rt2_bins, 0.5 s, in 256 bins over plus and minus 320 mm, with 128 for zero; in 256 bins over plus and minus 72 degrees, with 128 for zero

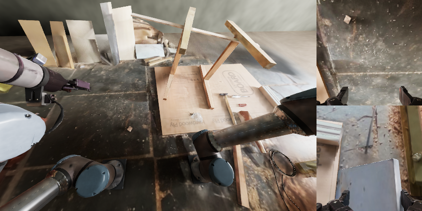R 198 -1044 191, -18 -27 -95, -98 -6 20, 88. L 372 365 435, 46 -1 -89, -1 100 -1, 88. Camera 71 16 771, 51 -5 -86, -5 -100 3

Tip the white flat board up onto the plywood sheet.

0 139 129 132 125 134 129 0 128 128 128 128 128 128 0
